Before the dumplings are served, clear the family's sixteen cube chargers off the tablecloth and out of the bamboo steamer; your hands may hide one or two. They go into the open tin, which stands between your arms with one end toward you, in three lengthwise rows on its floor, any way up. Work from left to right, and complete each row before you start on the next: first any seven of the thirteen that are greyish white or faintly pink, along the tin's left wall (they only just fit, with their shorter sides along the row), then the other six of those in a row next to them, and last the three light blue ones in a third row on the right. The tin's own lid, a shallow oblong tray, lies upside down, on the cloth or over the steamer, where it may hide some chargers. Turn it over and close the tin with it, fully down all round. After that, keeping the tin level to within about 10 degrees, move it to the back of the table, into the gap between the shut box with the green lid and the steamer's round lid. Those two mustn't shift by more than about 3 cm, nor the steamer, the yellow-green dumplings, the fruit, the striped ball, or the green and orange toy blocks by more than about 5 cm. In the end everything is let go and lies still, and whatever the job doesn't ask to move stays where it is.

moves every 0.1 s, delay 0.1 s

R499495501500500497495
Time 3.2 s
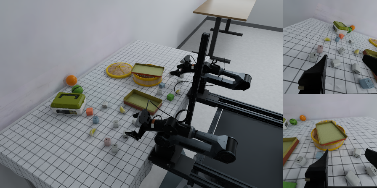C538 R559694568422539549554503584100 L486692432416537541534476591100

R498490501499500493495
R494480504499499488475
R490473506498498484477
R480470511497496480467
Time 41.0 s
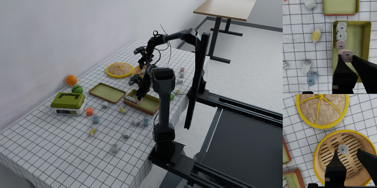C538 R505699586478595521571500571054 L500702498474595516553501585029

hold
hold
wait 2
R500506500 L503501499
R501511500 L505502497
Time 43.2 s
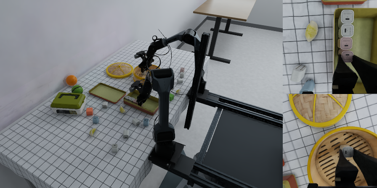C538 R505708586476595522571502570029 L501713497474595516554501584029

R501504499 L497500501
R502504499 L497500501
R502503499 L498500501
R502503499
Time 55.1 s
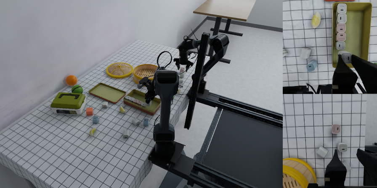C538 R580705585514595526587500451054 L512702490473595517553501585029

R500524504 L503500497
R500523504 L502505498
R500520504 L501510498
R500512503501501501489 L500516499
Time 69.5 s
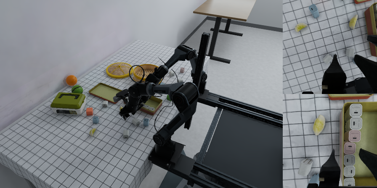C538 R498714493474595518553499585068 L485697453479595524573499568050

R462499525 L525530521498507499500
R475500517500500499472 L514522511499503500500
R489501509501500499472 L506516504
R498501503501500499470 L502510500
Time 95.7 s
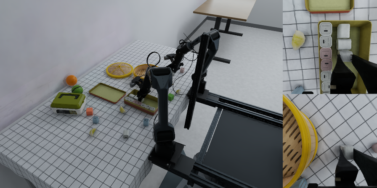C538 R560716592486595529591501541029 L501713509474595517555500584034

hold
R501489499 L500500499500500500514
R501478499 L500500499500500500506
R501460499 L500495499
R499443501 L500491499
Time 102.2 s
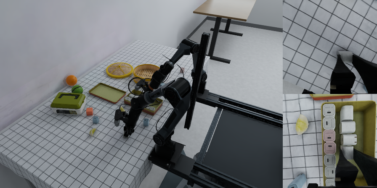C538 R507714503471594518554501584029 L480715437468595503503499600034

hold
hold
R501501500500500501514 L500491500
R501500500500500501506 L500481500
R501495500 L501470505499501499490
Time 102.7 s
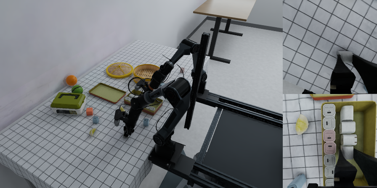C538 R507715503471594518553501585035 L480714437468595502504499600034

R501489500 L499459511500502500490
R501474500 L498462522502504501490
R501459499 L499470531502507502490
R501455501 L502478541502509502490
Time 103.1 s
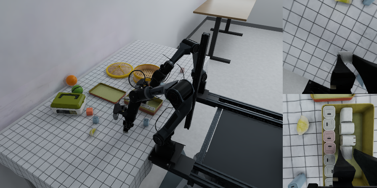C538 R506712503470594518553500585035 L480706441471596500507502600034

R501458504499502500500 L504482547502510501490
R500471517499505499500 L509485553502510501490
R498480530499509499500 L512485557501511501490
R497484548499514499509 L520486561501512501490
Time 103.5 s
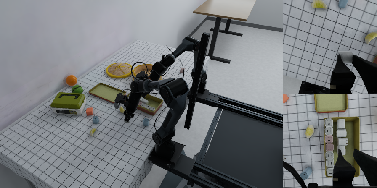C538 R505701506470594519555501583035 L482702456472596505520501598034

R497484558499517499509 L525486562501513502490
R503484571499520498511 L532487561502513502490
R507485579499522498507 L536487559502512502490
R516485586499524498508 L541488554502511502490
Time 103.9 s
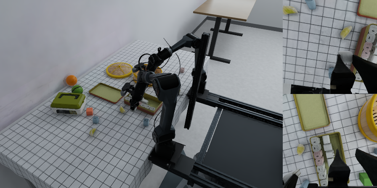C538 R503696526474594523570501571048 L491700477473596510536500593034

R522485589499526498505 L543489550502510502490
R533486590499528498500 L543492543502509502490
R541487589499529499500 L542494538502509501490
R552490585498530499500 L536498529503507501490
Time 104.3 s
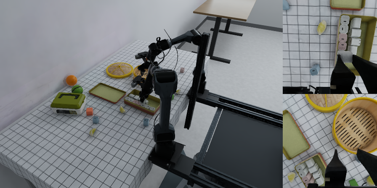C538 R509692556483594530588501547054 L505700493474595514549501587034

R558493581498531499500 L531501523503505501490
R566496572498531499500 L520501515503503501490
R571499565498531499500 L511500511503501501490
R575502554498530500500 L504495508504500501490
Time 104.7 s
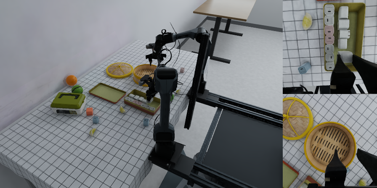C538 R528690584495594533599500513054 L515704498474596514554502584034

R575505546498529500500 L502492507504500501490
R574508534498528501500 L501491506504500501490
R570509527498527502500 L501491505504500501490
R564509518499525502500 L501491505504499501490
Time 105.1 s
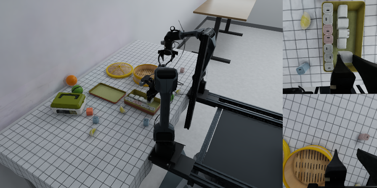C538 R554692600509595530598498478054 L515704499474596514554502584034

R559510512500523502500 L501491505503499501490
R551513506500520502500 L501492504
R546517503500518502500 L500493503
R536520501500515502500 L500495501
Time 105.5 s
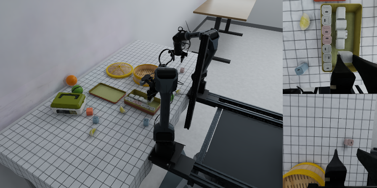C538 R574697604516595526589498454054 L515704500473595516554501584034

R528523499501512502500 L499496500
R515518499502508502500 L500497500
R507513501502504502500 L500498500
R502506502
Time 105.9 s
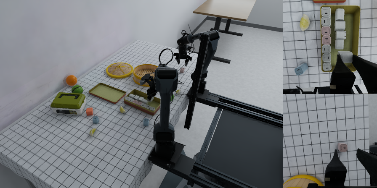C538 R583704604518596524583499444054 L515703500473595517554500584034

R500503501
hold
hold
hold
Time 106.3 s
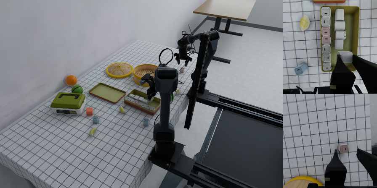C538 R583704604517595525582501443054 L515702500473595517554500584034

R501506499 L501499498501500501490
R501512500 L503498496
R501519500 L503498496501500502490
R501524501501500499500 L502501494
R501523501 L501507494
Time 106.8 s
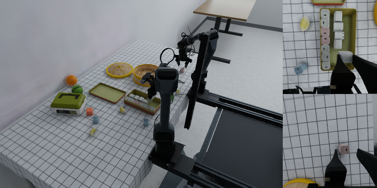C538 R583708604517595525583500443054 L516701501472594520554498584034

R500521501 L500512495
R499512501500500500489 L500519496
R498506500500500500489 L500525497
R499502500500499500468 L500529498
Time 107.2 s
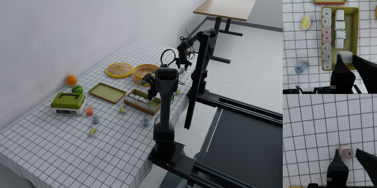C538 R584714604518595526582500443047 L516702499471594519553499585034

R499501499500499500474 L500532498
R499501499500500500486 L497527499
R499502499500500500489 L494522499
R500502499499500500489 L493516499
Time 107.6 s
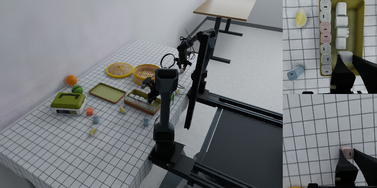C538 R584714605517595526582501443029 L516709500471594520554499584034

R500501499499500500489 L493512498
L495510497
L496510497
L497509496
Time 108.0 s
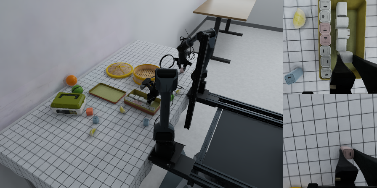C538 R584714605518595526582501443029 L515710500471594520554499584034

L497509497
L497509497
L498508497
L499505497
L499502498
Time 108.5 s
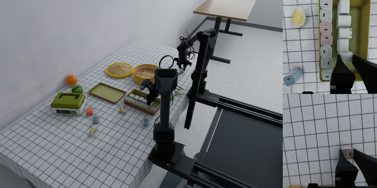C538 R584714605517595526583500444029 L515712500471594518554500584034

hold
hold
hold
hold
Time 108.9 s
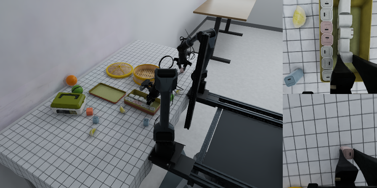C538 R584714605517595526583500444029 L514712500471594518554500584034

R500490499 L500500500501500500514
R500479499 L500500500501500500506
R500464500 L500495500
R500450503 L500489500
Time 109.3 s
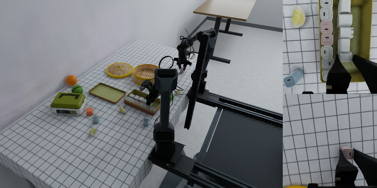C538 R583713604518596523582499443029 L514713500471594518554500584041

R497451504504497500490 L500476500
R494459502503496500490 L500463501
R485470501503493500490 L491460501500498499500
R475475500503490500490 L482465500
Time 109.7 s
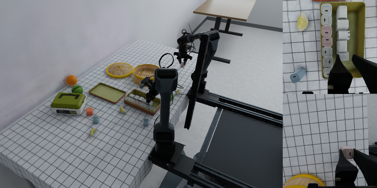C538 R582701604517596523583498444029 L514707500471594519555500583040

R464475498503486501490 L466476497499496498500
R456474496503483501490 L455483495498496498500
R448473490503480500490 L442486492498495497507
R442473485503478500490 L434486489499495497507
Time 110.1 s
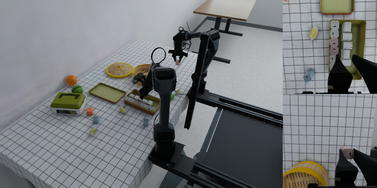C538 R569695602513596526591499459029 L501700499471594516552502586041

R438474476502476500490 L426488482499495497509
R435474469502476500490 L423491477499495497506
R434476458502474501490 L422495469500495498506
R434478450502473501490 L422497463500495498500
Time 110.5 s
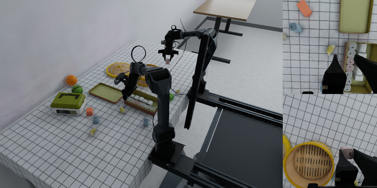C538 R548689593506596529599498487029 L476697492472595512545502589052

R438482440503472502490 L426499457501496499500
R441485432503472503490 L429500457502496500500
R449489423502472503490 L437503457503497501500
R455492419502472503490 L443506458503497502500
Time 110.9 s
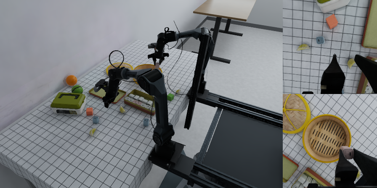C538 R527686571495596528598499521029 L451698476473596509540502592054

R465497415503472503490 L455510465503498502500
R472500412503473502490 L464513472503498502500
R483503412503474503490 L478511486503499502500
R489504413502475504490 L489510495503499501500
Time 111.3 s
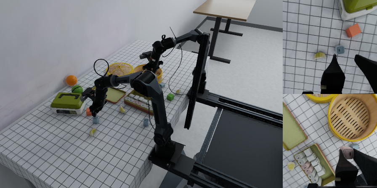C538 R516688540487596525585498552029 L437702463472595509537502593054

R498505419501477504490 L497506501
R502505422501478505490 L500504503
R505507431500481506490 L500501503
R507509437499483506490 L500501503
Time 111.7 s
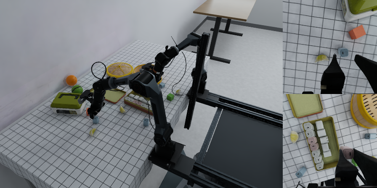C538 R518694513483596522568495573029 L435704462471595510537501593054

R507513449499486506490 L500501503
R507516458499488505490 L500501503
R502514475499493505490 L500500502
R499510487499496504490
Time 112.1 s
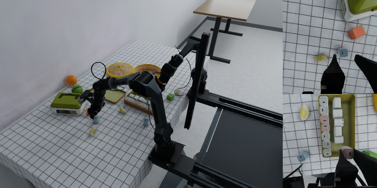C538 R522701496478596519555497583029 L435704462471595511536500593054

R496502496499499504490
R494496499500499504490
R494493501500500504490
R494492501500500504490
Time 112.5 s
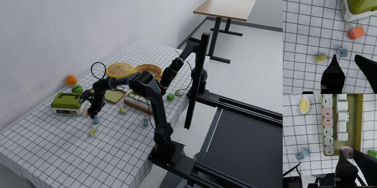C538 R523704493477596518554497584029 L435704463472595511536500593054

R494492501499500504490
R494492501499499504490
R495492501499499504490
R497493501499500503490
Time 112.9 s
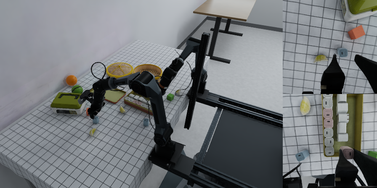C538 R522704494476595518553497584029 L435704463472595511536500593054

R498494500
R499497500
hold
hold
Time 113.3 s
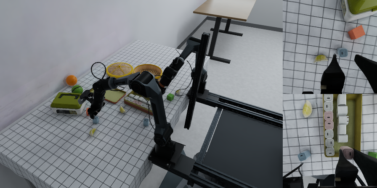C538 R522703494474595518554499584029 L435704463472595511536500593054

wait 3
R500504500 L500505501
R500508500 L499511502500498500500
R499515499 L499519503500496500500
R499520499 L500526504500494500500
R498524499 L501526503499494500500
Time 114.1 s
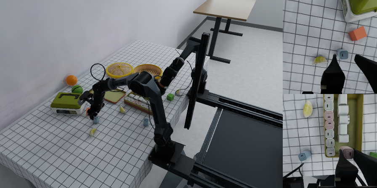C538 R521704493473595517554501584029 L434707463471595512533499594054

R498527500 L501522504499495500500
R498523501 L502514503499497500488
R497518501502500500490 L502507502499499500488
R497512501 L503504501499500500468
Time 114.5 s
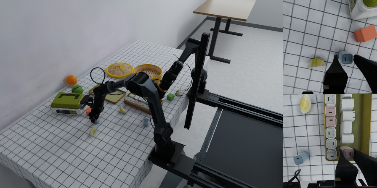C538 R521710493473595516553501585029 L433713464470595510528499596046

R497508502 L503502501499501500474
R499507502 L503503501499501499487
R500506502 L504503501499501499488
R500506502 L503503501499501499488
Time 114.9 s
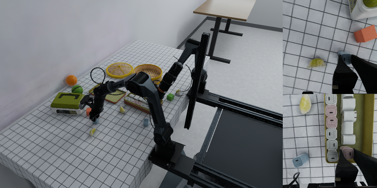C538 R520711493472594517553501585029 L433713464470595510528499596029

R500506502 L503503501499501499488
R500505502 L503502500
R500503501 L503502500
L503502500
